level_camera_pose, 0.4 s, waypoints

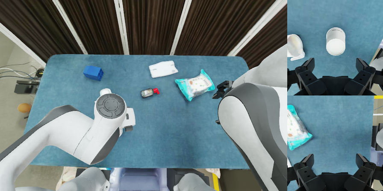R 269 465 126, 0 100 -1, -6 -1 -100, 85. L -157 621 80, -24 97 -4, 18 1 -98, 85. Camera 775, 0 93 36, 100 0 0
R567616281500600499494499400085 L461655270476597496518501402085

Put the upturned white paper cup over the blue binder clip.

L461656270476597495518500402085
